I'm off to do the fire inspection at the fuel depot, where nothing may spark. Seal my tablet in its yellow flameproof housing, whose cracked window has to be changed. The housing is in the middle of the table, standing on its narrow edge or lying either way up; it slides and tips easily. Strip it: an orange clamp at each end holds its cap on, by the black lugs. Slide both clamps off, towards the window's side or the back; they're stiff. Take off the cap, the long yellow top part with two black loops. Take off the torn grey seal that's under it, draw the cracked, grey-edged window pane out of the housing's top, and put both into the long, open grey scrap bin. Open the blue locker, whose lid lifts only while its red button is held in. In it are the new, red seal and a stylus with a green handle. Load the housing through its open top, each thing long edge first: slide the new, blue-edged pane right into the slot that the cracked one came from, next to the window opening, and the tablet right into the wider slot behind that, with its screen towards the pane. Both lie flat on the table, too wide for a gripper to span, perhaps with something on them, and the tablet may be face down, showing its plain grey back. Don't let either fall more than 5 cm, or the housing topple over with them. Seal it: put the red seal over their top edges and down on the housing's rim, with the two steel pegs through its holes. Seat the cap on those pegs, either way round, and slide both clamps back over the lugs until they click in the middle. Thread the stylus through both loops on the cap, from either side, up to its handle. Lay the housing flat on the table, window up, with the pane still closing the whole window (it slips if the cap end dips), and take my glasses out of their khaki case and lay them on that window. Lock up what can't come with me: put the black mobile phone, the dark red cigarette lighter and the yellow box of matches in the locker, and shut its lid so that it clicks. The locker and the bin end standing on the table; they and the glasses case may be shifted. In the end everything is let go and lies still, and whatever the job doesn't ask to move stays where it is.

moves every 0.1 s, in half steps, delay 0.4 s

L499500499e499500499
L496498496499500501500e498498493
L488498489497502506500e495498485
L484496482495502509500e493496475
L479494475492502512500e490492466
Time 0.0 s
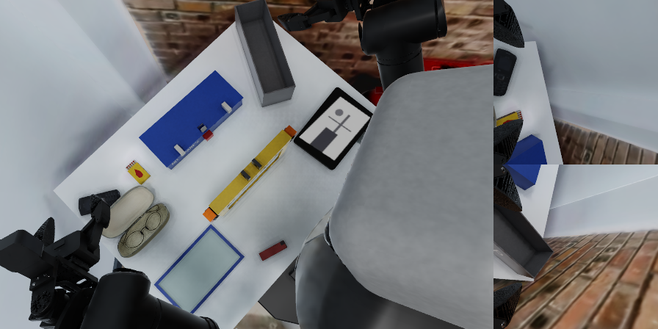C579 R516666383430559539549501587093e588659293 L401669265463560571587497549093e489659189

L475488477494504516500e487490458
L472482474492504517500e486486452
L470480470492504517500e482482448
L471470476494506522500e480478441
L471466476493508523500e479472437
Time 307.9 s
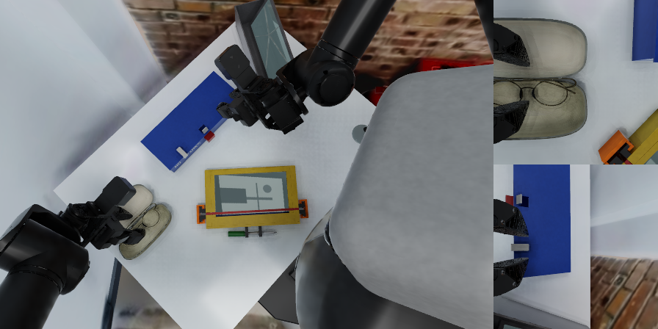C579 R481687330457581540569501572029e561586352 L422713253520598505570489430045e429585196

L496492502493500493492
L497492500491500492500
L497492500488500489489
L499494501487500488489
L496498502493500493492
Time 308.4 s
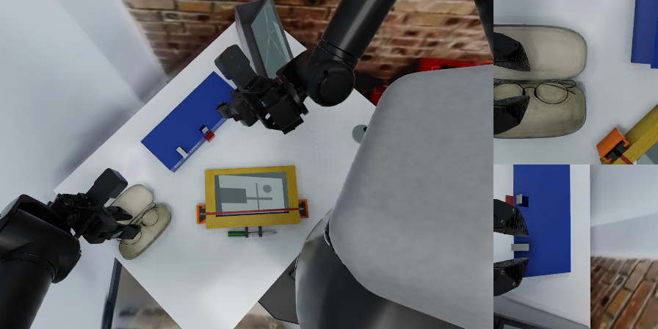C579 R481687330457581540569501572029e561586352 L421711254526596499569480431032e429586200

L496500502
hold
hold
hold
L500500500500500500494
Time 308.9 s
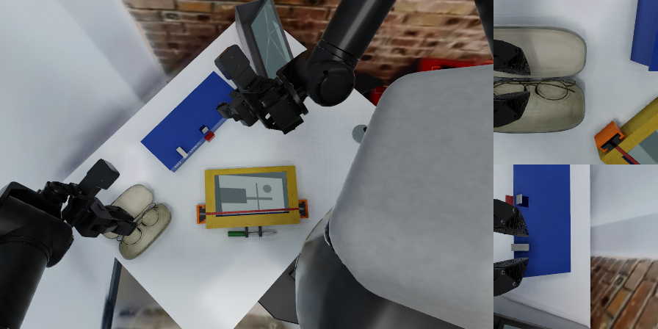C579 R481687330457581540569501572029e561586352 L421709254534594491567469433021e430588206

L500500500500500500494
L500500500500500500489
L500500500500500500490
L499500501501500501492
L499500501501500501493
L499500499500500500495
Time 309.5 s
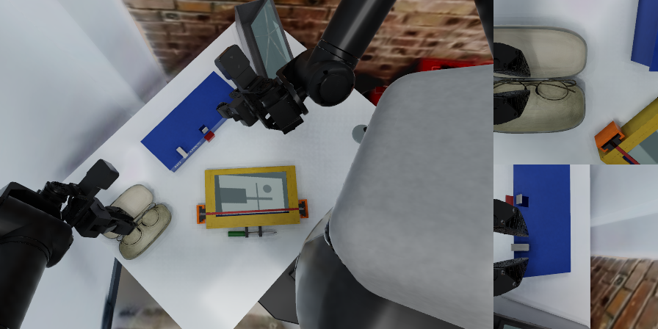C579 R481687330457581540569501572029e561586352 L421709254534593490567468433015e430588206

L499500499500500500495
L499500499500500500504
hold
hold
hold
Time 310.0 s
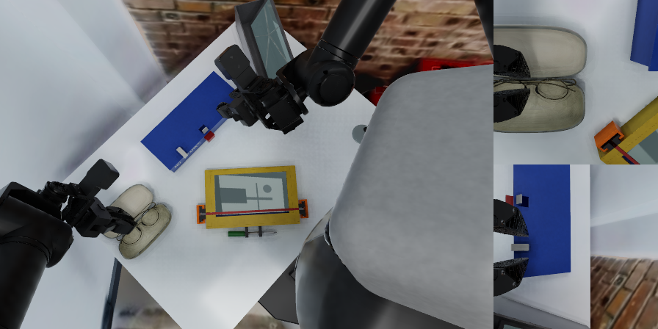C579 R481687330457581540569501572029e562586352 L421709254534593491567469433013e430588206

R522470506497486494500 L499472499
R543440509492472490500 L499446499
R545418525494470492500 L500432503
R546418523494468492500 L503432500
R551428525494468495500 L516436504499506501500
R554436527497470497500 L529438507497510503500
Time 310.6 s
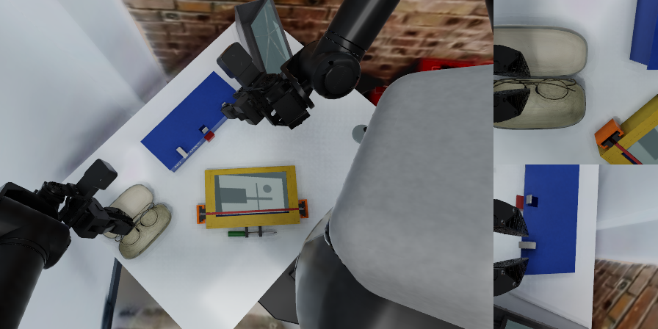C579 R485684329458584534563501577029e567582352 L421706254534594491567469433013e430585205

R554456524500472500500 L553458513497518503500
R551470522501476501500 L565476518496524504500
R547482516500480500500 L569488517494524503500e509468541
R547490516500478503500 L566488520494524503500e512468546
R556498519503476506500 L567490515493526505500
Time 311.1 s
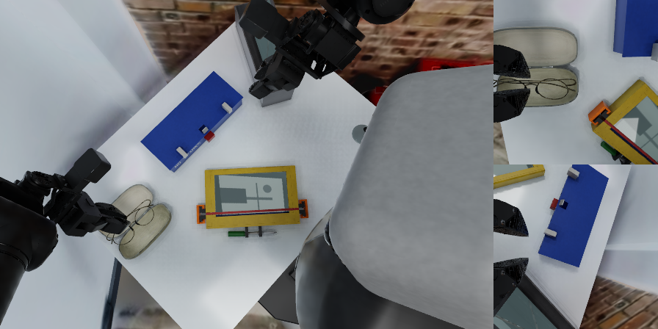C579 R500668333456589515536502593029e595566351 L424690255532594488565469430013e430575202

R553502516503480506500 L564492515495524506500
R549502512500480506500 L566490517496524504500
R553504513502478507500 L570490518494526503500
R550502513502480507500 L569490519494524503500
R519494506500490506500 L568492521496524504500
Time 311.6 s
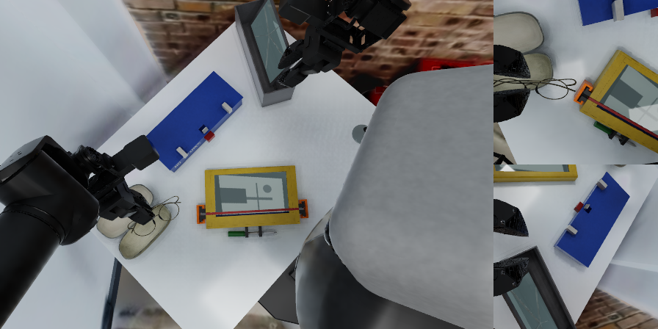C579 R515666337453588506514501599029e618574346 L440687259525594478550468420013e433568211

R497490506 L569494519496524504500
R496496502 L573496518496524502500
L573498518497522500500e533488559
L573500518497522500500e534492558
L563500517497520500500
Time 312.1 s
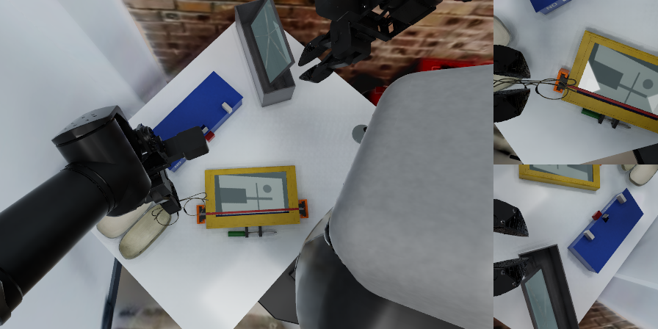C579 R526667339450587499499501600029e634594336 L456685264515594470534467412013e437564223

L566506517500516497500
L570510518501514496500
L572512516500514494500
L570518518501510490500e504540522
L563522520504506487500e495550512
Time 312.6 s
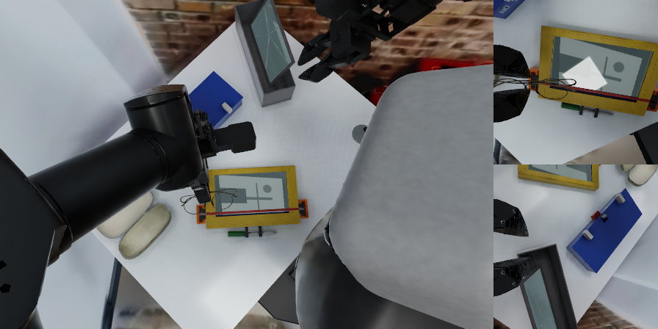C579 R525667339450586499498500600029e634594336 L473685269509594467518466408013e444564237

L559522516505504486500
L540514512504502490500
L529520507
L522526506501500496500
L519524503e493542499
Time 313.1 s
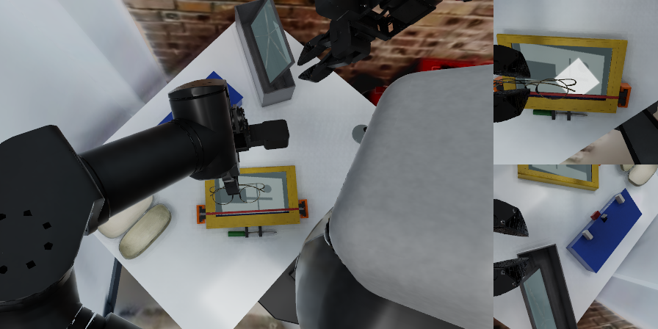C579 R525667339450586499498500600029e634594336 L489689274513594468507467406013e447571243

L513520504501502499500e491542495
L517514499
L513512498500500497500
L509510502
L509510502500500497500
